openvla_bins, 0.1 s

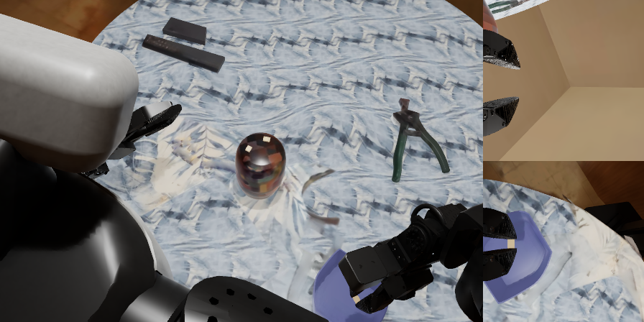R 201 236 846, -27 57 78, -37 -81 46, 12. L -130 -100 916, 86 -45 -24, -28 -2 -96, 40. Camera 967, 0 -50 -87

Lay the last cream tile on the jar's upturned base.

127 125 130 128 128 128 4 128 128 128 128 128 128 111
